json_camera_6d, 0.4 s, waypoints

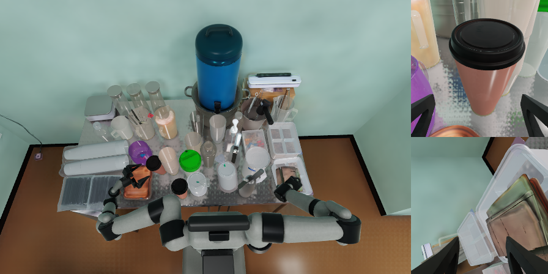R 467 235 1170, 65 -19 73, -39 74 54, 47. L -356 196 1299, 78 -45 43, 61 69 -39, 88. Camera 1353, -2 -49 -87
{"right": {"position": [0.467, 0.235, 1.170], "rotation": [0.649, 0.641, -0.410, -0.389, 0.743, 0.545], "gripper": 0.047}, "left": {"position": [-0.356, 0.196, 1.299], "rotation": [0.120, -0.572, -0.811, 0.610, 0.687, -0.394], "gripper": 0.088}}

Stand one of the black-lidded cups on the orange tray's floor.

{"right": {"position": [0.467, 0.235, 1.169], "rotation": [0.648, 0.642, -0.410, -0.389, 0.742, 0.546], "gripper": 0.048}, "left": {"position": [-0.355, 0.213, 1.311], "rotation": [0.013, -0.504, -0.864, 0.581, 0.707, -0.404], "gripper": 0.090}}
